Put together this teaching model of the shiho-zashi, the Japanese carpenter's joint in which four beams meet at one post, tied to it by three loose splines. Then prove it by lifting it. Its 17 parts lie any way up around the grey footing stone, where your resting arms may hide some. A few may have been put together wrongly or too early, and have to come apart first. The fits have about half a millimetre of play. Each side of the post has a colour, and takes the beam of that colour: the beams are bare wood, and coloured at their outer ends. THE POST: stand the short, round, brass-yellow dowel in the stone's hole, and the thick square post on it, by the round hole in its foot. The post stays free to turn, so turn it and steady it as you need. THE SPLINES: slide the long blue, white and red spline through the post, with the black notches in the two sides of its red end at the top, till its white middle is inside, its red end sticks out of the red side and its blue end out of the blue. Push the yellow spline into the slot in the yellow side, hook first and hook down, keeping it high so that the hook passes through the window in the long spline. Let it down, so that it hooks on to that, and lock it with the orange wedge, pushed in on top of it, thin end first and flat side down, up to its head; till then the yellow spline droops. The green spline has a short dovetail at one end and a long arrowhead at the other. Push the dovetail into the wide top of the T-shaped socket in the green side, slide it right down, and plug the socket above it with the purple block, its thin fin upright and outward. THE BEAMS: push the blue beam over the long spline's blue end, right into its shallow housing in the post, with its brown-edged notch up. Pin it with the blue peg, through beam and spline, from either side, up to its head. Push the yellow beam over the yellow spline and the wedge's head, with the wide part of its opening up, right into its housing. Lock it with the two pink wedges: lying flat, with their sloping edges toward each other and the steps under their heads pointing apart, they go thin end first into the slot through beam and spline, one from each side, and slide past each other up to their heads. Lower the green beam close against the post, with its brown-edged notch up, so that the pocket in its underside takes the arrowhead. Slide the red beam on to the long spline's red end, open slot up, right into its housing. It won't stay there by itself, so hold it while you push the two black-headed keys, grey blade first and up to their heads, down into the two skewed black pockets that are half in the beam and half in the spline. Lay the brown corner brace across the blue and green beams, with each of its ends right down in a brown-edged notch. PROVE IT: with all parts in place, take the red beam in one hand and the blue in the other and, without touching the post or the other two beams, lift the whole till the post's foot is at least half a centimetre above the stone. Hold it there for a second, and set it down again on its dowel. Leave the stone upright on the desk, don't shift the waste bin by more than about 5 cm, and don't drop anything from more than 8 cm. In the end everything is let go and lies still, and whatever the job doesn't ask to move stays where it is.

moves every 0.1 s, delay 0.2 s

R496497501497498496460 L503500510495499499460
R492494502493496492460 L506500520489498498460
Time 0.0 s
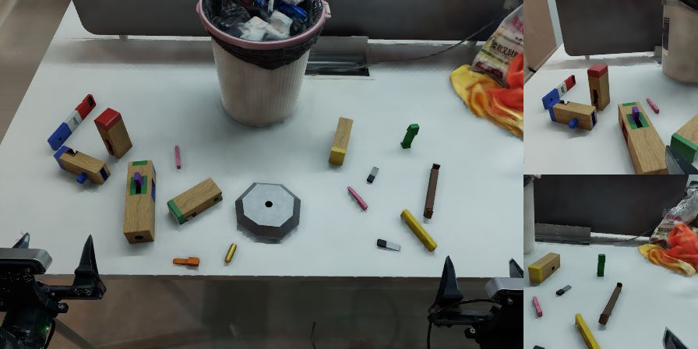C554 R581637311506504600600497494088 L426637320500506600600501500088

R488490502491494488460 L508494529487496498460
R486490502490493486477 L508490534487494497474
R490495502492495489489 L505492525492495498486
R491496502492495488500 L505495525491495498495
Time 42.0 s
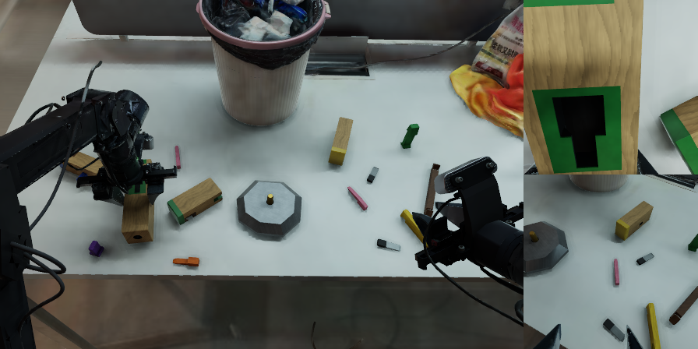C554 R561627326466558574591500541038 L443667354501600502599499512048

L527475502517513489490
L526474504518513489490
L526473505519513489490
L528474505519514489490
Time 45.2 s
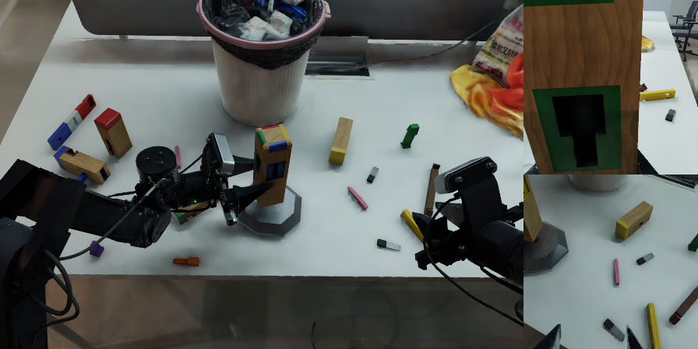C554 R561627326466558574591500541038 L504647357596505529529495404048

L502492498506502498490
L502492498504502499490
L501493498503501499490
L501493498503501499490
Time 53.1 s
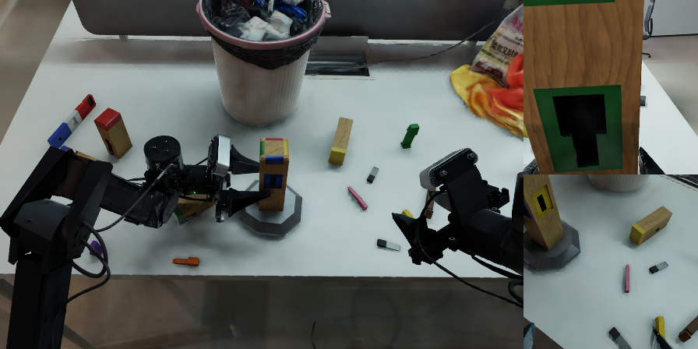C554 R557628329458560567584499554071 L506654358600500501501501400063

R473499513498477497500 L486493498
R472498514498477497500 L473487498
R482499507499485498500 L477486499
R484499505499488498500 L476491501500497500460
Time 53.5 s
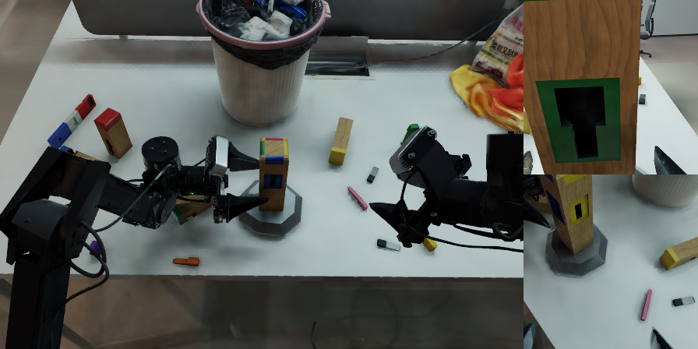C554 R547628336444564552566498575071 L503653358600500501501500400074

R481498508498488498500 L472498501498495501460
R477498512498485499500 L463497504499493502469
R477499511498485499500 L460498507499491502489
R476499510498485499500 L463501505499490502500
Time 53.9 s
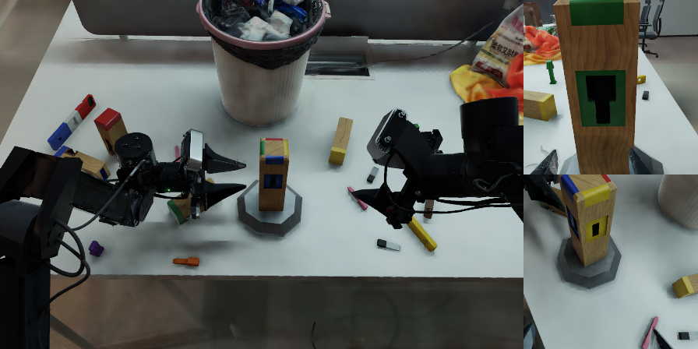C554 R541627341438566541553497585071 L492651360600501507507499400038

R475499510498485499500 L464504505498490502500
R483500504498490499500 L476501504499493501500
R483501504498490499500 L476501505499493501500
R478500507498488499500 L471502506499491502500
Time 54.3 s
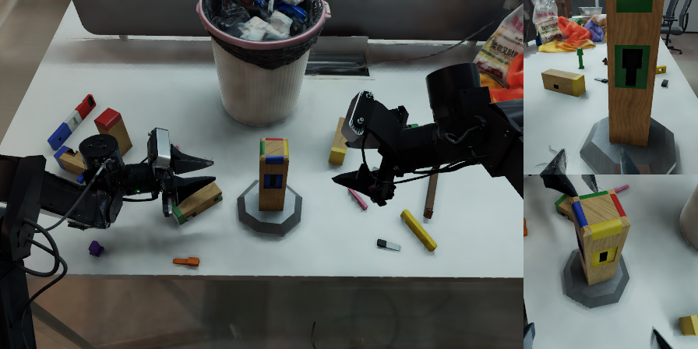C554 R532626348433568530538497593071 L478652363598504520520497402031

R473502509497485499500 L462502508499489502500
R482503502497489499500 L474501505500492501500
R483503501497490499500 L476501504499492501500
R480501505498489500500 L472501505499491502500
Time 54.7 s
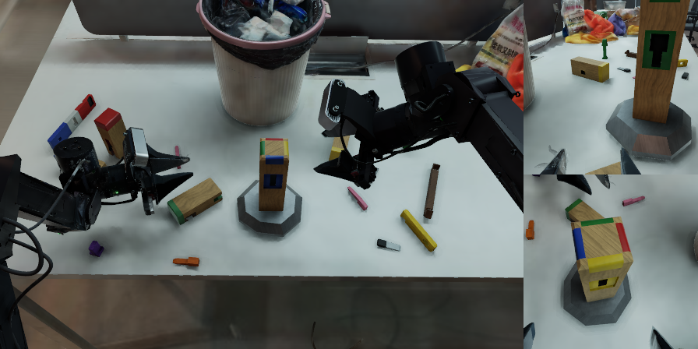C554 R525626352431570519524497597071 L466654366595506532532497405031

R474504506497486500500 L462502508499489502500
R483504500497490500500 L474502505499492502500
R488503497497492499500 L476502504499493501500
R488500499498492500500 L471502505499491502500
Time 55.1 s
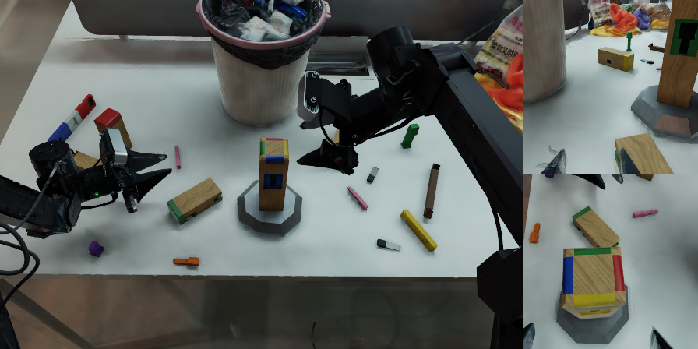C554 R517627357430571509511498599071 L455655369590509543543496410031

R485504499497491500500 L462503507499489502500
R490505495496494500500 L474502505499492501500
R497502493497497500500 L476501505499493501500
R500498495 L471502506499491502500
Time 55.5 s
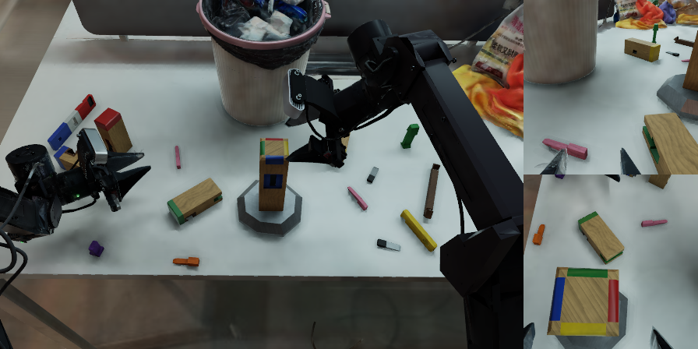C554 R512628359430571503502498600071 L444657371584512553554496416031

R500498496 L462503508498489502500
R500498496 L475502505499492501500
R500498496 L476502505499493501500
R500498497 L471503506499492502500
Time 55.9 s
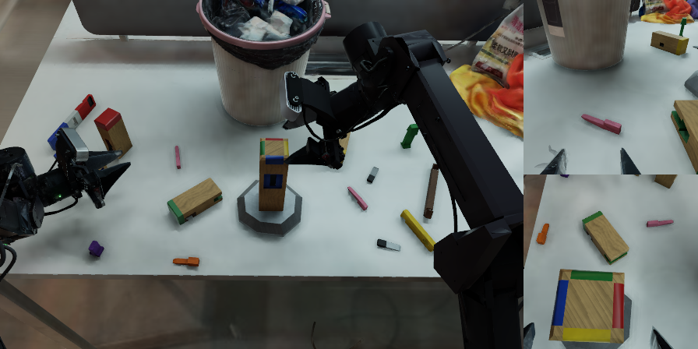C554 R512629358430572501501499600071 L433658374577514562563496423031

R500498498 L462504508498489502500
R500498499 L475504505498492501500
L476504504498493501500
L470505506498491501500
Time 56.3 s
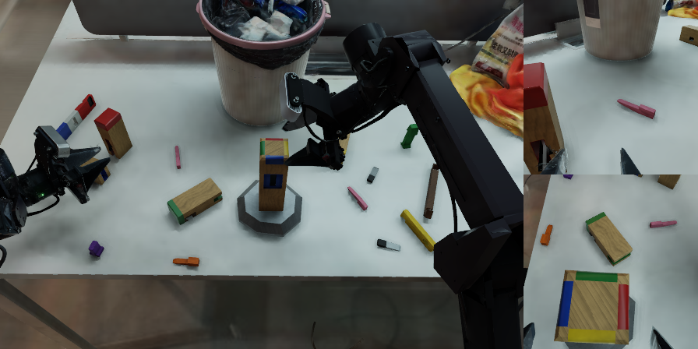C554 R512629357430571500500500600071 L422659377569517571572497431031

L461506507498488502500
L475504505498492501500
L476503505498493501500
L470504506498491501500
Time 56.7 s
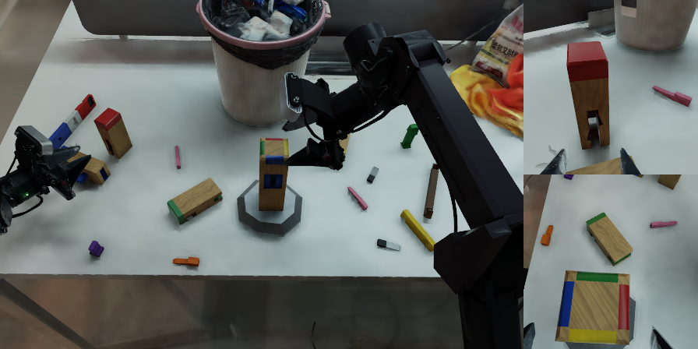C554 R512629357430571500500500600071 L411661379559520578580498440031

L462506507498488501500
L474504504499492501500
L477502505499493501500
L476502505499493501500
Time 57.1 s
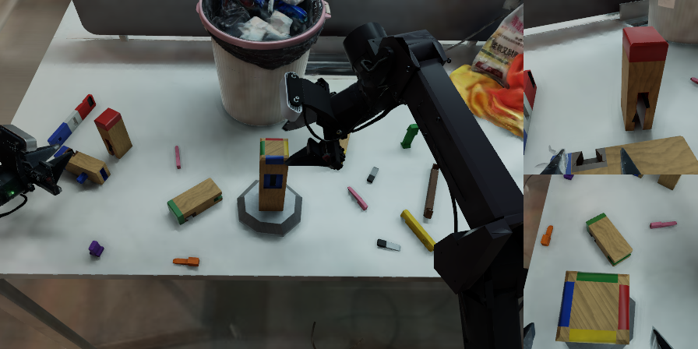C554 R512628357430571500500500600071 L400662382549522584586499450031

L473503505498492500500
L476504504498493500500
L486502503499496500500
L489502502499497500500
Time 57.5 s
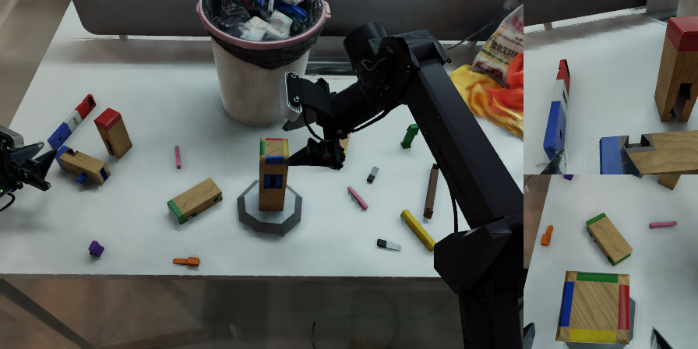C554 R512628357430571500500500600071 L391663384541524588590500457031

L490501502499497500500
L489501502499496500500
L490501501499497499500
L491501501500497499500
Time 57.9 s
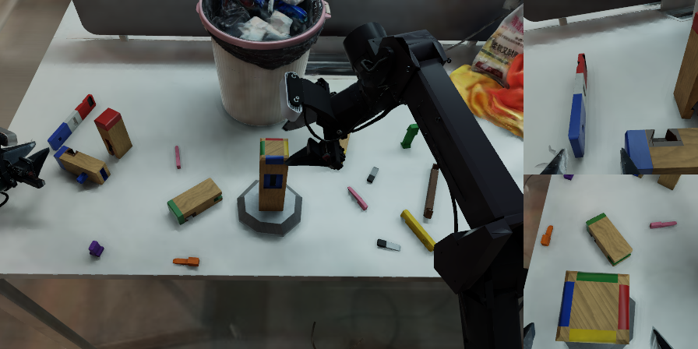C554 R512628357430571500500500600071 L387664385537525589592500462031

L492501501
L492500502500498500500
L493498502
L496498501
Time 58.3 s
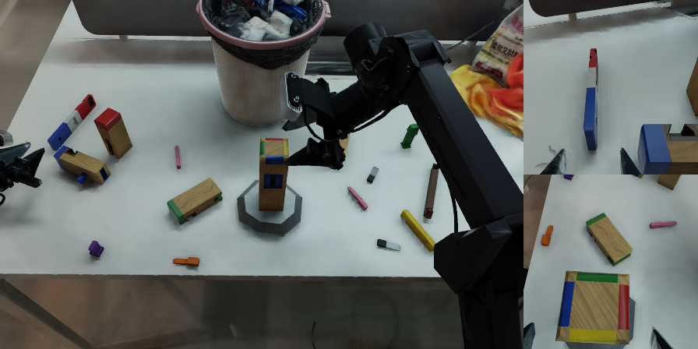C554 R512628357430571500500500600071 L384665386534526590594500465031

hold
hold
hold
R493507500 L502507509
